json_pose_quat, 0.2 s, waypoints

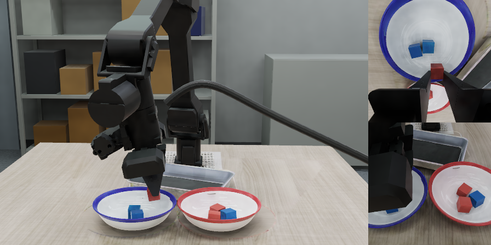R 299 -46 59, -8 17 -98, -100 -7 7, 16. Camera 1031 36 342, -97 -4 -23, -5 100 0
{"arm": {"position": [0.299, -0.046, 0.059], "rotation": [0.035, -0.727, 0.680, 0.087], "gripper": 0.016}}

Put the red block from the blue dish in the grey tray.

{"arm": {"position": [0.271, -0.028, 0.076], "rotation": [0.024, -0.810, 0.582, 0.070], "gripper": 0.008}}
